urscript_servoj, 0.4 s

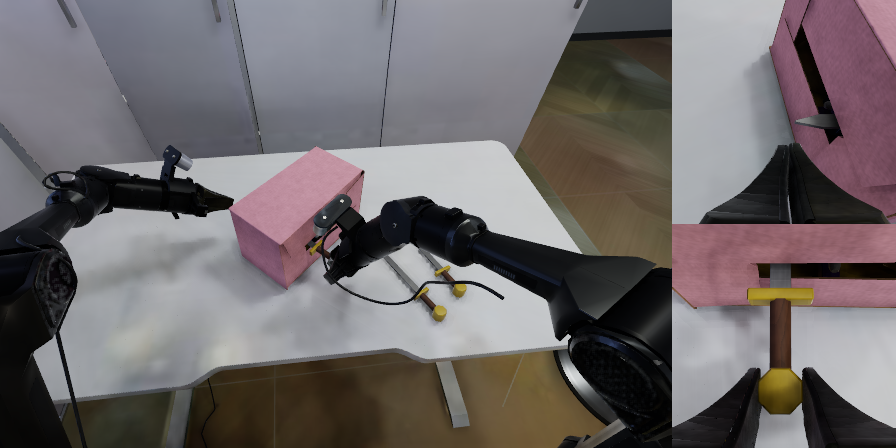R joints 29 98 -67 19 33 -31, 352 -40 82, 36 38 -85, 74 -68 0, 22. L joints 9 123 -93 -67 66 84, 494 180 105, 34 -77 -55, -78 -55 29, 0. Camera -15 -10 607, 65 -5 -76, -7 -100 0
servoj([0.5103, 1.7184, -1.1697, 0.3382, 0.5843, -0.5483]) # right
rq_move(199) # right
servoj([0.1556, 2.1396, -1.6257, -1.1714, 1.1555, 1.4670]) # left
rq_move(255) # left

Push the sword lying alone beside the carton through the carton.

servoj([0.5146, 1.7464, -1.1866, 0.3321, 0.5811, -0.5372]) # right
rq_move(255) # right
